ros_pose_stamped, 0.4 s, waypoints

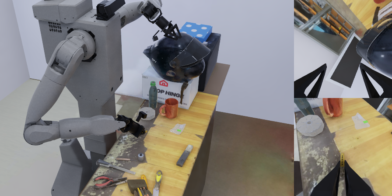R 313 -54 46, 32 63 -71, 89 -46 0, 12. L 415 223 535, 78 1 -62, -40 78 -49, 89. Camera 855 -1446 1308, -29 77 -56, 94 35 0
right_pose: {position: {x: 0.3125, y: -0.0538, z: 0.0462}, orientation: {x: -0.789, y: -0.482, z: -0.325, w: 0.199}}
right_gripper: {position: 0.0117}
left_pose: {position: {x: 0.4152, y: 0.2227, z: 0.5355}, orientation: {x: -0.303, y: 0.848, z: -0.140, w: 0.411}}
left_gripper: {position: 0.0892}

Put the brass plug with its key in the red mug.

right_pose: {position: {x: 0.3133, y: -0.0516, z: 0.0499}, orientation: {x: -0.783, y: -0.485, z: -0.331, w: 0.203}}
right_gripper: {position: 0.0009}
left_pose: {position: {x: 0.4154, y: 0.2228, z: 0.5357}, orientation: {x: -0.303, y: 0.848, z: -0.140, w: 0.411}}
left_gripper: {position: 0.0884}
